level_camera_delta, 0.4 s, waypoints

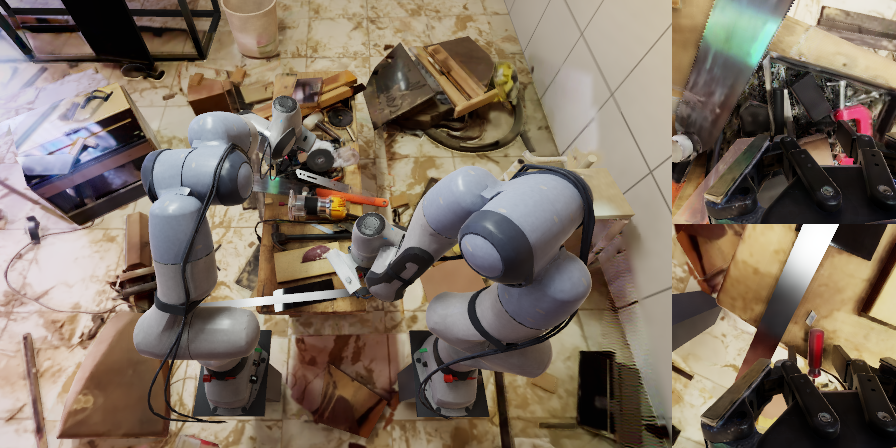R 83 1100 412, 0 100 0, -53 0 85, 42. L -168 1078 855, -7 98 19, -35 -20 91, 48. Camera 1118, 0 88 48, 100 0 0

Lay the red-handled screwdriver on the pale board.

R496501501500500500501 L501485495499499500499
